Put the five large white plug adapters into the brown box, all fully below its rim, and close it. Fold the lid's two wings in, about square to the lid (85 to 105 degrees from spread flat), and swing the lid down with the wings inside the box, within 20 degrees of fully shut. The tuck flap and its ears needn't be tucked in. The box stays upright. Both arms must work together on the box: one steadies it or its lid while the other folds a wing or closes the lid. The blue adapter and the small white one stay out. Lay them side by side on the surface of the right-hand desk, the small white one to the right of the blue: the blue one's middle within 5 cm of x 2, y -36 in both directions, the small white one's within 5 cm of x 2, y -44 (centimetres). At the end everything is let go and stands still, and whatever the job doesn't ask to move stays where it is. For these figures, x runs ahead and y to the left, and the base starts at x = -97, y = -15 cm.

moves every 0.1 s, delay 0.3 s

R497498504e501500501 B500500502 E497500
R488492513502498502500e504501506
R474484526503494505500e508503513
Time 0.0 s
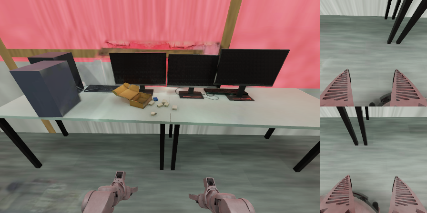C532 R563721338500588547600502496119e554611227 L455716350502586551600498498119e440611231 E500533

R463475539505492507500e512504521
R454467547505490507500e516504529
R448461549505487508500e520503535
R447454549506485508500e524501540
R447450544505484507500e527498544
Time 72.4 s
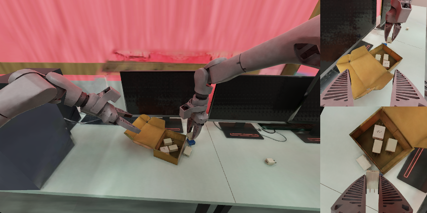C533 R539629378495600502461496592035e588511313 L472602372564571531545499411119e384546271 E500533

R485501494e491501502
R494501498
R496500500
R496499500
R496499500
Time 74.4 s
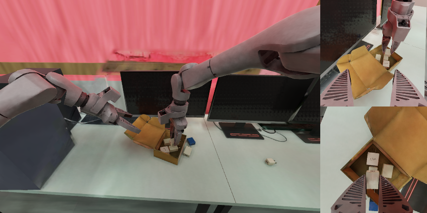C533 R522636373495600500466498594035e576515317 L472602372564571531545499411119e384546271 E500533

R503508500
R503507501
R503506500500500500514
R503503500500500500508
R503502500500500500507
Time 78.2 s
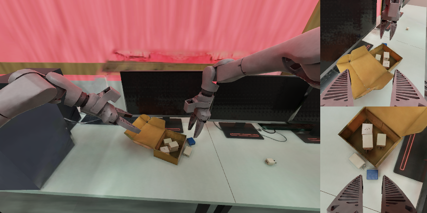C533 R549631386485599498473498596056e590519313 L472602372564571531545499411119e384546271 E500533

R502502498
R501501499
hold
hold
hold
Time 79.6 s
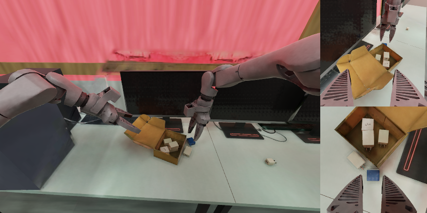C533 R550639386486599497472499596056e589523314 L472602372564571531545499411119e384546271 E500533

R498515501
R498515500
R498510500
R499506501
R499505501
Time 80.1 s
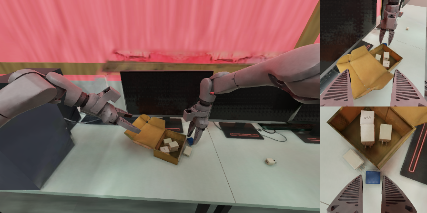C533 R550646386486599497471499596056e588528315 L472602372564571531545499411119e384546271 E500533

R498503501500499500460
R498501501500499500460
R498500500500500500460
R498500500500500500460
R498500500500500500460
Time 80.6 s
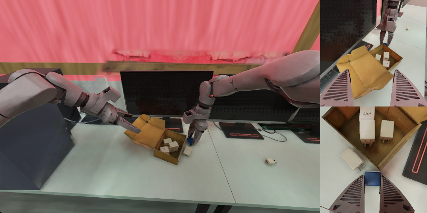C533 R550648386486599497471499596043e587531315 L472602372564571531545499411119e384546271 E500533

R498494500
R498488500
R499483501e503483499
R500481503e503482499
R499483500
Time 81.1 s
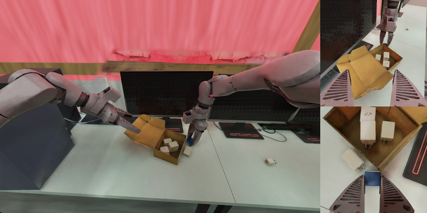C533 R550647385487599496470500595043e587529315 L472602372564571531545499411119e384546271 E500533

R498485495
R500489493
R501492494
R501494494
R501494495
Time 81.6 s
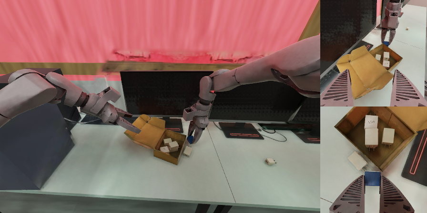C533 R549641382487599496469500595043e589522314 L472602372564571531545499411119e384546271 E500533

R501494495
R501495496
R501495497
R501496497
R501496498
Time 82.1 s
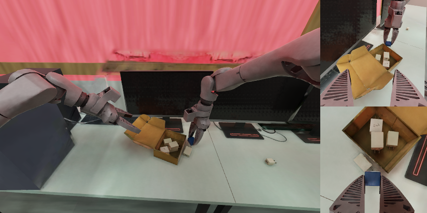C533 R549640378487599496469500595043e591518313 L472602372564571531545499411119e384546271 E500533

R501496498
R500496499
R500496499
R501497499
R501497499
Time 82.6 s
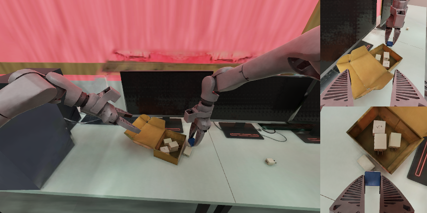C533 R549639376487599496469500595043e593515312 L472602372564571531545499411119e384546271 E500533

R501497500
R501497500
R501497500
R501497500
R501497500
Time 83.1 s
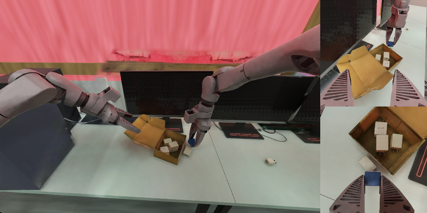C533 R549639375487599496469500595043e593514311 L472602372564571531545499411119e384546271 E500533

R501497500
R501497500
R501497500
R501497500
R501497500
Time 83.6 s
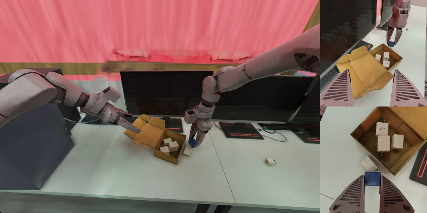C533 R549638373487599496469500595043e594513311 L472602372564571531545499411119e384546271 E500533

R501497501
R500497502
R500498502
R500498502
hold
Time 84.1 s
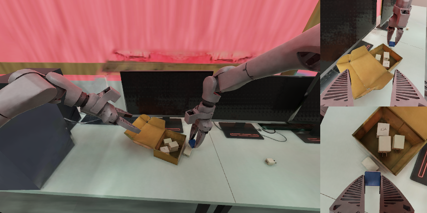C533 R549638373487599496470500595043e594512311 L472602372564571531545499411119e384546271 E500533

hold
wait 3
R507499501501501500490e506499497
R527496505501503500490e516499492
R553493508502506500490e529500484
R574491506502508500490e540502476
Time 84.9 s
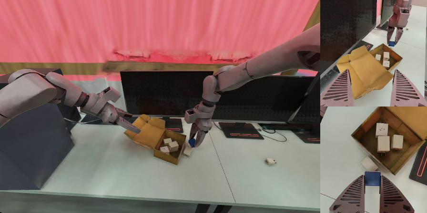C533 R550637373486599497471499596043e597512309 L472602372564571531545499411119e384546271 E500533

R587492499502509500490e547505468
R595495489501511500490e549509460
R593500477500512501490e547513455
R587506468499511502490e542516452
R573510462499510502490e535518453
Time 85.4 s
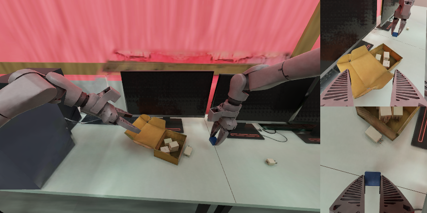C533 R588634373488599502485496599043e613514297 L472602372564571531545499411119e384546271 E500533

R558512462499509502490e527518457
R539512466499506502490e518515466
R522508478499503502490e510510479
R507502491e504505492
R502500498
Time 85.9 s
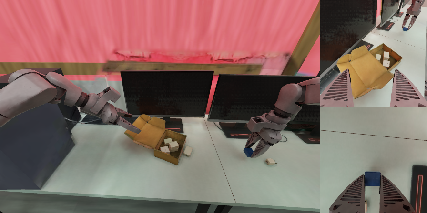C533 R623640355487599502501498600043e629521278 L472602372564571531545499411119e384546271 E500533

hold
hold
hold
R498504502
R497509502
R497512501
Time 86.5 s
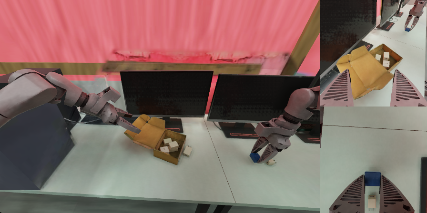C533 R624640352486599502502499600043e630523274 L472602372564571531545499411119e384546271 E500533

R498512500
R498511500
R498509500
R498507500
R498506500
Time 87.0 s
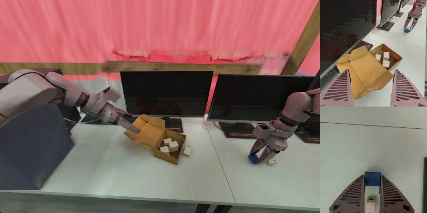C533 R624645353486599502502499600043e630524275 L472602372564571531545499411119e384546271 E500533

R498504501500500500514
R498501501500500500513
R498500501501500500512
hold
hold
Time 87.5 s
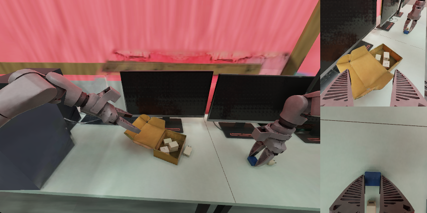C533 R624648352486599501502499600051e630525276 L472602372564571531545499411119e384546271 E500533

R502501500
R502501500
R501494500500502500500
R500488499500504500500
R499487500500512501512
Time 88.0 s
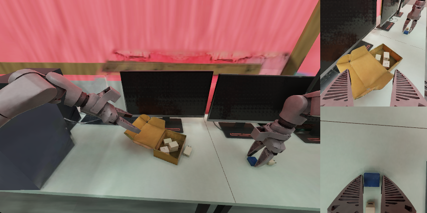C533 R623647353486599502502498600053e630525275 L472602372564571531545499411119e384546271 E500533

R498490501500518501512
R499493500500520500516
R499493501500520500511
R499493501500520500515
R499493501501520500511
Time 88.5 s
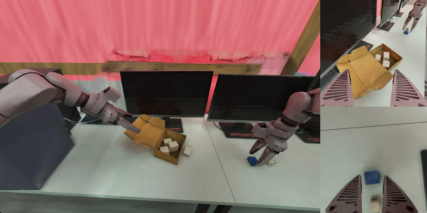C533 R624643352487599505524499597068e631523272 L472602372564571531545499411119e384546271 E500533

R499494501501514501509
R498495502501508501500
R498496503501503500500
R497497503
R497497503
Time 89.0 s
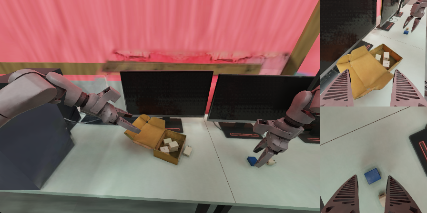C533 R624642351489599508550499587085e632523270 L472602372564571531545499411119e384546271 E500533

R498498503
R498498503
R498499501
hold
hold
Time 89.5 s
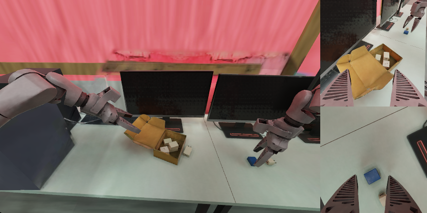C533 R624641352489599509550498586085e632522269 L472602372564571531545499411119e384546271 E500533

hold
R497497506e499499504
R487493519502501500500e495495512
R474490530503502499500e490490523
R459488540504503499500e484487533
R443489543504502499500e477487541
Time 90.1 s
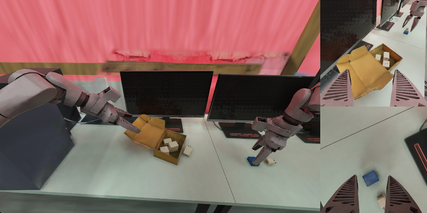C533 R621639356488599511551497586085e630521273 L472602372564571531545499411119e384546271 E500533

R428493538503501498500e470489546
R414500525e463492547
R405508507497498499500e458497546
R404514490495497500500e456501542
R411516477494496499500e457504535
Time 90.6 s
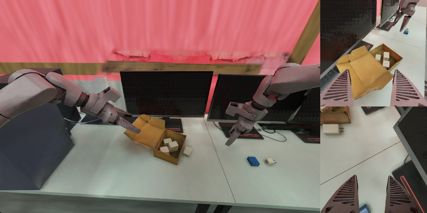C533 R589632378489597520556490582085e619516291 L472602372564571531545499411119e384546271 E500533

R423516469493496498500e460506528
R441515468494496498500e468507520
R467511478496497499500e481505511
R487507488e492503504
R498503496
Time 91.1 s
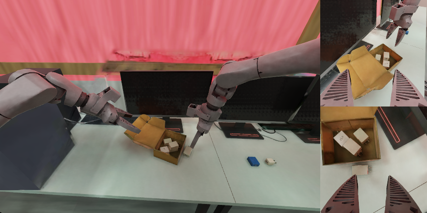C533 R546636371488599511552497585085e601517308 L472602372564571531545499411119e384546271 E500533

R500502498
R500502498
R501502498
R501502498
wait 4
R500506500
R500512500500498500500
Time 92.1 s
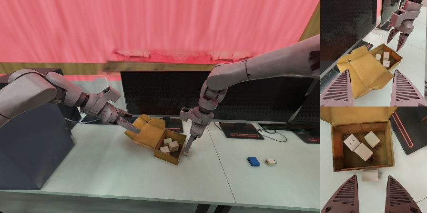C533 R542638368488599509551499586085e598518310 L472602372564571531545499411119e384546271 E500533

R500515501
R500516500500498500500
R500516500500498499500
R500516500500498500500
R500512501
R500509500
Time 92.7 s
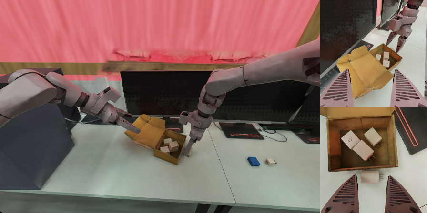C533 R542644368489599508549499587085e597521310 L472602372564571531545499411119e384546271 E500533

R500505501500499500495
R501502501500499500495
R500501501500500500490
R500501501500500500490
R500501501500500500490
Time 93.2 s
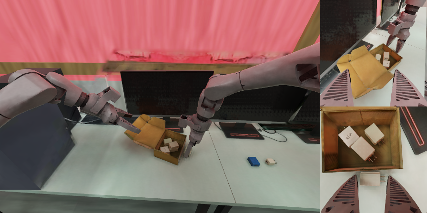C533 R542648368488599508547499588080e596523311 L472602372564571531545499411119e384546271 E500533

R500500500500500500490
R500500500500500500490
R500500500500500500490
R500500500500500500495
R500500500500500500495
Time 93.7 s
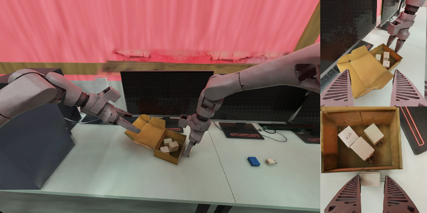C533 R542648368488599508547499588069e596523311 L472602372564571531545499411119e384546271 E500533

R500494500500500500495
R500488500500500500505
R500484500
R501483500
R501482501
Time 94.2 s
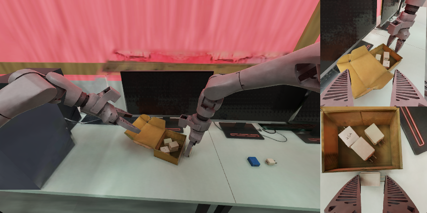C533 R542647368488599508547499588069e596522311 L472602372564571531545499411119e384546271 E500533

R500481501
R499481501
R498481501
R499481502
R499481501
